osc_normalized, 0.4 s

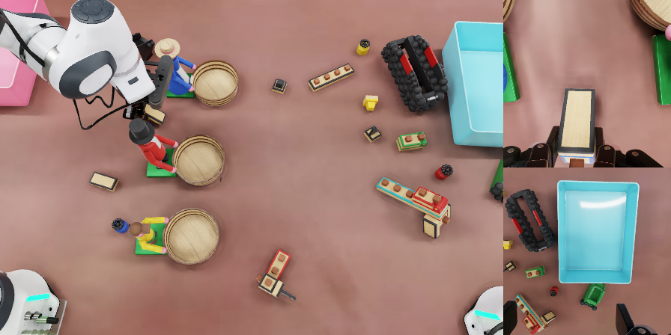R 548 -546 481, -9 -2 -100, -3 -100 2, 88. L 477 307 46, 1 2 -100, -99 15 -1, 32. Camera -4 -1 896, 36 3 -93, 3 -100 -2

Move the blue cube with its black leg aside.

[0.000, 0.000, 0.000, 0.000, 0.000, 0.000, -1.00, -0.074, -0.241, 0.274, 0.006, 0.002, 0.201, 0.99]
